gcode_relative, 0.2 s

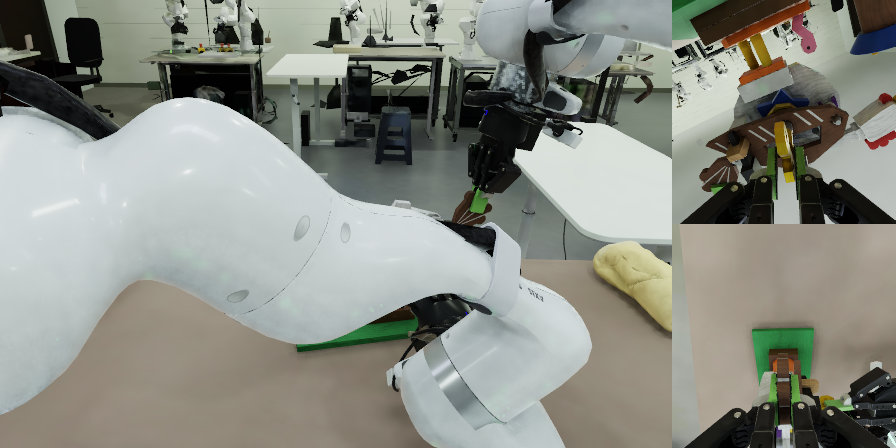R 611 -207 220, -3 18 -98, -98 -22 -1, 11. L 503 -94 150, 97 25 6, -25 90 37, 17. Camera -112 2 541, 89 4 -45, 4 -100 0

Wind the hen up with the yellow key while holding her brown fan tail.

T1 G91 G1 X-0.3 Y0.0 Z0.0 A0.0 B0.0 C0.0 S0.0
T2 G91 G1 X-0.5 Y0.7 Z-1.3 A-0.3 B0.0 C-0.1 S30.3
